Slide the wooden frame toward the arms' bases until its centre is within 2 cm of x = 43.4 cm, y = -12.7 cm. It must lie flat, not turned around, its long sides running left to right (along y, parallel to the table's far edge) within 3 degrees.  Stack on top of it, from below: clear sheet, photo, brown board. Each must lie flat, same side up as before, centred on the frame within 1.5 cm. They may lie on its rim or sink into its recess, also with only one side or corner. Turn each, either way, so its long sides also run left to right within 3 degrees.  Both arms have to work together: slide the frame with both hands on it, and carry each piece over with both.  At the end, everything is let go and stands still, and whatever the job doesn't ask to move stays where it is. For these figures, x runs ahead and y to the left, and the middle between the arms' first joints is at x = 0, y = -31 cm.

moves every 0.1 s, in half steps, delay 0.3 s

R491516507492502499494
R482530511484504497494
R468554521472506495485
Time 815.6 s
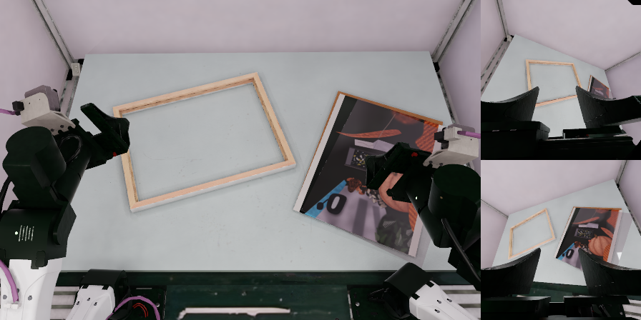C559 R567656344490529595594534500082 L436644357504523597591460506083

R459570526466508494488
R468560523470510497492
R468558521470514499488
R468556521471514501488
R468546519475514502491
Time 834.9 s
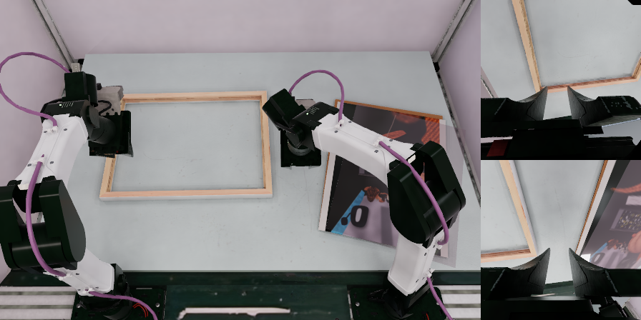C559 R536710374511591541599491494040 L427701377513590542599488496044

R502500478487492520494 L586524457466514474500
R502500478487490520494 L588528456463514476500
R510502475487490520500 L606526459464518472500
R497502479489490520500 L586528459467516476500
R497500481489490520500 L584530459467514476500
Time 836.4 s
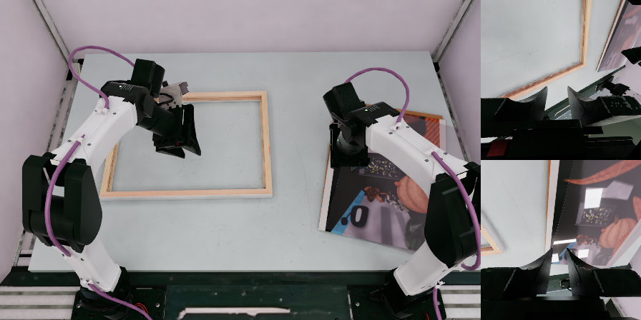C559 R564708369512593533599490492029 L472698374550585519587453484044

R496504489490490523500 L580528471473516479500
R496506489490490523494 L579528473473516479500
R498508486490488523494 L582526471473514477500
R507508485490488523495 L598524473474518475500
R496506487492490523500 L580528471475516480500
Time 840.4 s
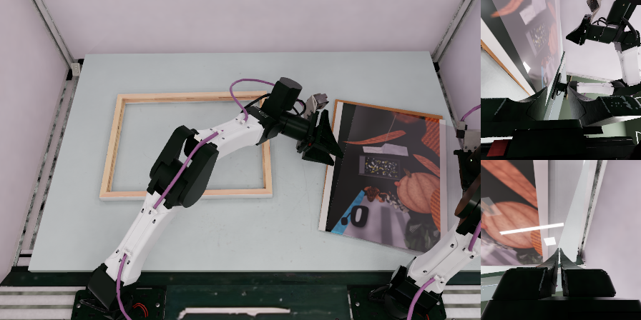C559 R634719353510599509599491491000 L558706374592531477528405487044

R485516544515494521500 L483584469484510510500
R480514545517494519500 L483582469484510510500
R476512547517494519500 L483580469484510510500
R476512547517496519500 L483578469484510510500
R474512546517496521500 L483580469484510510500
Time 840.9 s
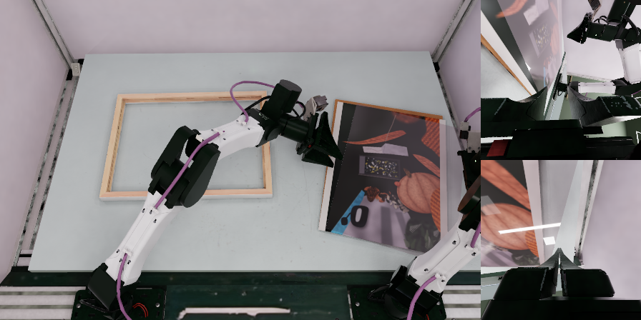C559 R637720353509599508599491491000 L558708374592531477528405487044

R474512546517496521500 L482574471484510510500
R475510542515496519500 L487548478491508507500
R476508533514498516500 L494512487498506502500
R478502523510498514500 L499488494
R481500517508498511500 L502484498
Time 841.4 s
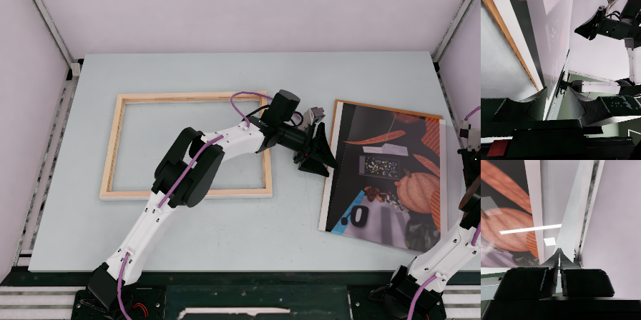C559 R637721356506599511599494491000 L556719371590533471533406494044

R486500512505498507500 L502484500
R487500506 L502484500
R492502501 L504484503
R496502499 L504482503
L504484503
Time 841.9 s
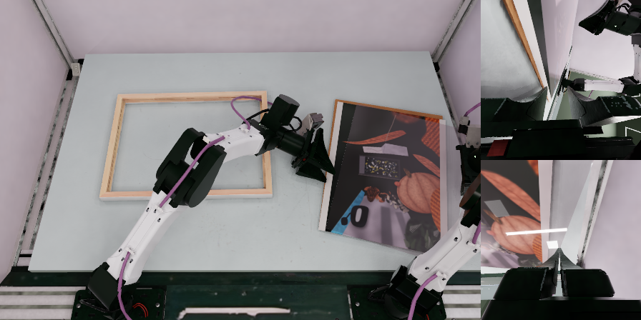C559 R635721359501599515600500492000 L555720370589533470532406493044

R501502496 L504482503
R501502496 L504482503
R501502496 L504482503
R501502496 L504484503
R501502496 L504486503
R501502496 L504490503
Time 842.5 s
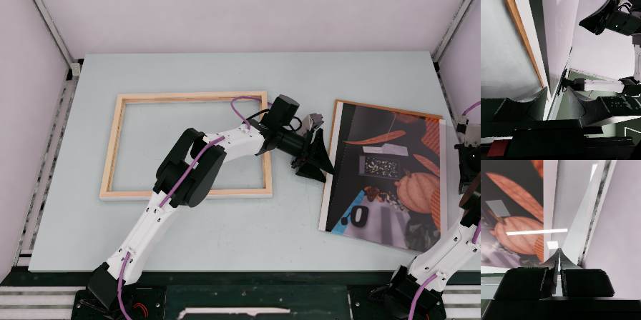C559 R634721360501599516600501493000 L555720369589533469533406494044

R501500496 L504498503
R501500496
R501500496
R501500496
L500504502
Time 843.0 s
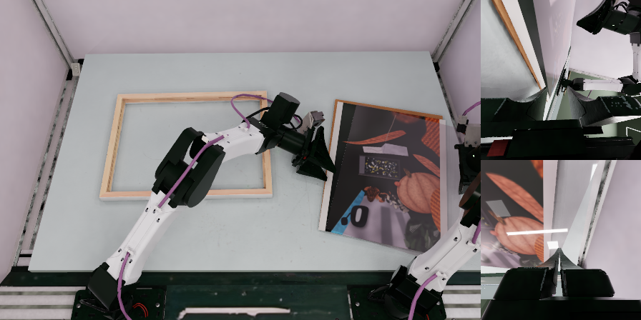C559 R634721360501599516600501493000 L555718370590532470532405492044

L500506500
L500506500
L500506502
L500506500
L500506500
R498512498 L500506498
R500524500 L503506496
R500536500500498500500 L503506494500496502500
R500546502 L503506492
R501540504 L503508494
R505532507 L501506494
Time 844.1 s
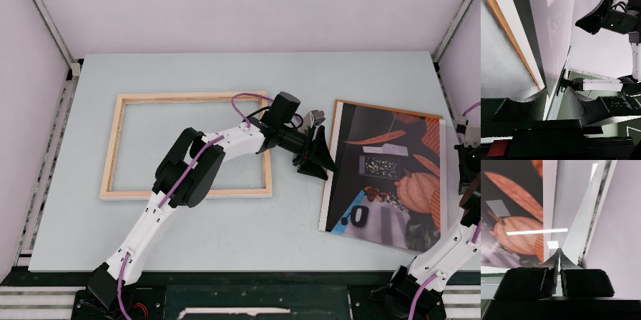C559 R634723359500599515600501493000 L556717370590532470531405492044

R507520509504496499500 L498504498
R505520509504496499500 L496504497
R507520509 L511504494500496500500
R507520507 L524502488498496498500
R507520507 L539498486
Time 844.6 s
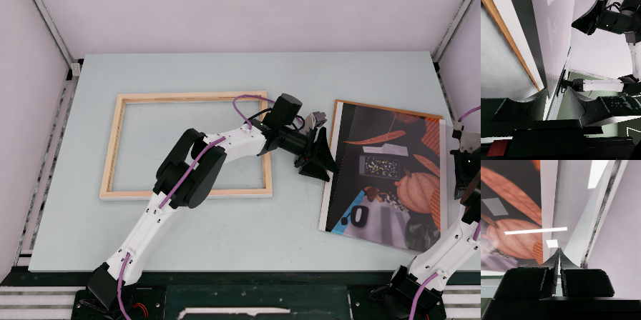C559 R633726358499599514600502493000 L557718369590532470531405492044

R507520507 L545498483
R507518507 L549502488499498496500
R507516507 L550506494
R507516507 L547514498497496493495
R507516507 L543530497495496495495
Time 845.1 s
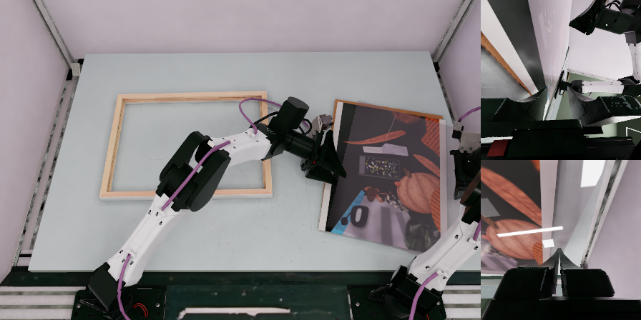C559 R633726358499599514600502493000 L563715365590531470530405492044

R507518507 L529532499491496494488
R507518507 L518526501491496492491
R507518507 L509516506493496493475
R507516507 L505516507495498495480
R505494507 L499532504494498501474
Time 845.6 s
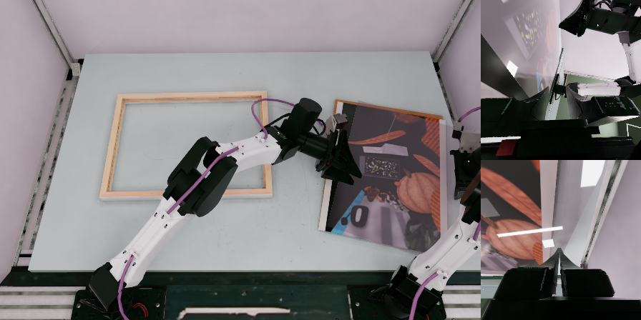C559 R633726358499599514600502493000 L570712363592525470524403493032

R503470507504500499500 L498542502493500503486
R497442504506506501514 L496544501495500503493
R490414500509512506506 L496544501
R482390497511518508505 L496546501495500503500
R484396499513516506500 L496546501495500503500
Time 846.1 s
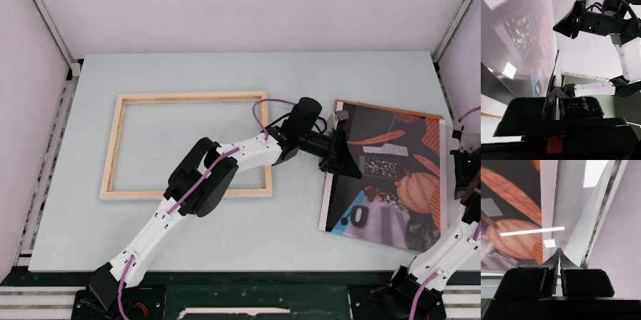C559 R633726358499599514600502493000 L571709364593522472521402494000

R476392496517522509500 L495534503495500505500
R465396488516528515500 L495520505495500505500
R462398484515532517500 L495500507495500503500
R458394483519538519506 L496474513
R454396482523544522506 L497458518
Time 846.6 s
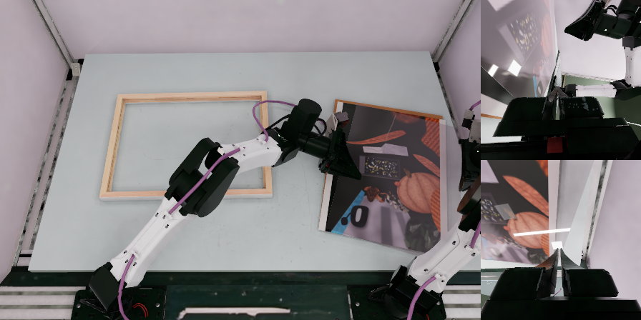C559 R630713358498598517599505484003 L571712364593522471521402494000

R453416478524548526507 L496444524
R453436478526550529500 L496440524
R453458478525550531505 L493454517497498504500
R449476475525550532500 L490468514497494504500
R452480482527548531505 L488482512497488506500
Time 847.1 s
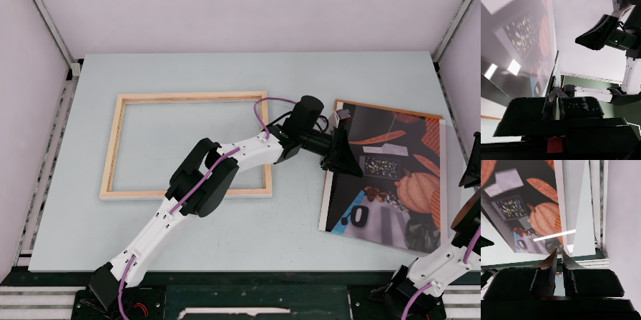C559 R625701354494596526592516464009 L572708365593522471521402494000

R457478489530548527500 L488478514499480504500
R463474494532548526506 L491470517502474502500
R464474496532548526500 L497450520507472497500
R468474495532548526506 L504436523511470494500
R470476495532548526500 L504434525511470494500
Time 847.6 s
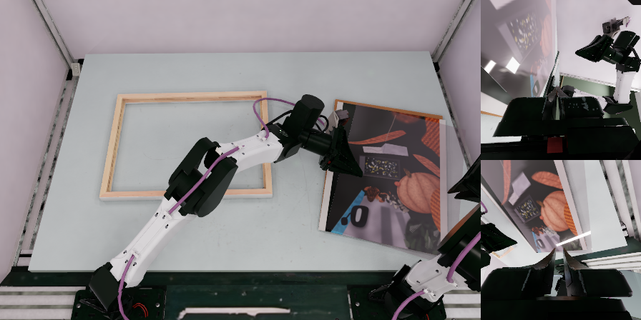C559 R617700347488591539570536439016 L571710365593526474527404501000

R479476494534546526506 L507442521511470496500
R487478496536544526500 L509448518509470495500
R495478495538542527506 L510452512509472495500
R497480495540540527500 L511454510507472497500
R497478493540538527506 L512450512507472497500
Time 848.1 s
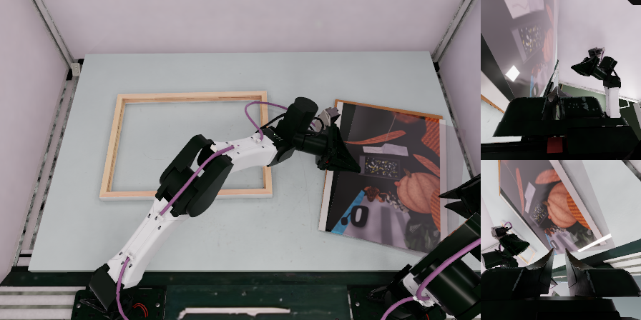C559 R612699343490584553545552427023 L570707368595528488528404502000

R497476493542538525500 L512446516509470495500
R497474493543536523507 L512446516509470495500
R495474493543536523500 L509446518509470495500
R497474493541534523506 L510448516507474495500
R497474491541534523500 L508450515507476495500
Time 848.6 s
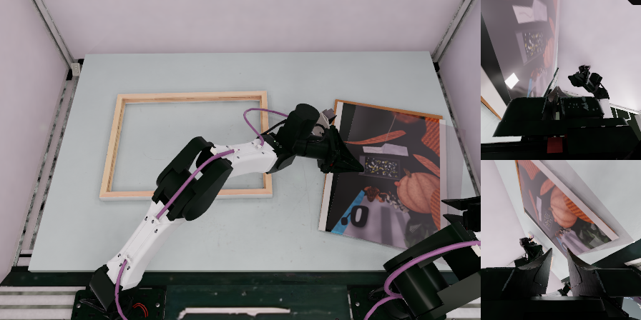C559 R612700338495573568513568428031 L572707368595530501530405506000

R497476491541534523506 L504452515507482495500
R498476489541536521505 L500454512507488495500
R497490495540532519506 L498454510507492493500
R500502500538528516500 L499456508507494493500
R501506506533520511500 L499454506507494493500
